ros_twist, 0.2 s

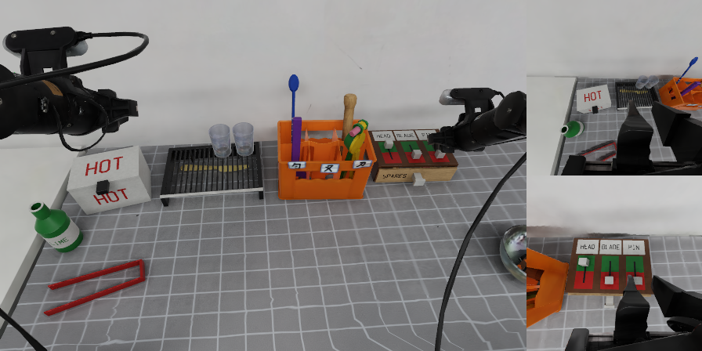R 524 -357 100, 57 0 -82, 0 -100 -1, 34. L 390 270 307, 74 -6 -67, -4 -100 4, 30. Camera 11 35 589, 66 2 -75, 0 -100 -3

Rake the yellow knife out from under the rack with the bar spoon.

right_twist: {linear: {x: 0.000, y: 0.000, z: 0.000}, angular: {x: 0.00, y: 0.00, z: 0.00}}
right_gripper: {position: 0.034}
left_twist: {linear: {x: 0.107, y: -0.100, z: 0.000}, angular: {x: -0.04, y: 0.02, z: -0.19}}
left_gripper: {position: 0.030}
